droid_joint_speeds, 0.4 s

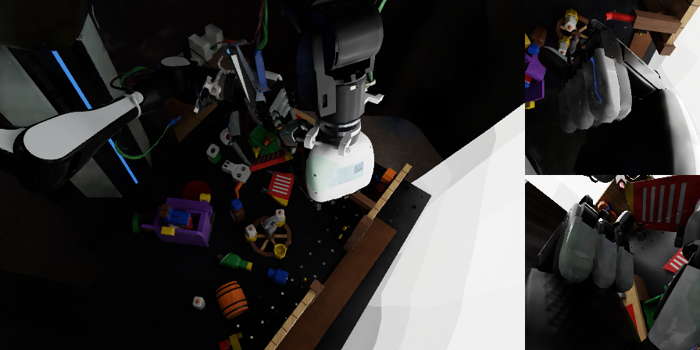R joints -31 -117 67 -124 -82 -34, 440 64 131, 71 -42 -57, -66 -67 -33, 55, tips 38 111 71, 39 32 78, 24 75 5, 40 72 -8, 55 71 -20. L joints -8 -105 119 3 73 62, 486 54 176, -72 -7 -69, 67 -31 -67, 22, tips 19 -96 80, 18 -47 81, 14 -73 18, 31 -74 7, 48 -74 -3. Camera 628 -214 665, -28 38 -88, 80 59 0

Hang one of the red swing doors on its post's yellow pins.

[0.00, 0.00, 0.00, 0.00, 0.00, 0.00, 0.89, 0.000, -0.002, 0.000, 0.000, 0.000, 0.000, 0.000, 0.000, 0.000, 0.000, 0.000, 0.000, 0.000, 0.000, 0.000, 0.03, 0.00, -0.03, -0.01, -0.01, -0.03, 0.79, 0.000, 0.000, 0.000, 0.000, 0.000, 0.000, 0.000, 0.000, 0.000, 0.000, 0.000, 0.000, 0.000, 0.000, 0.000]
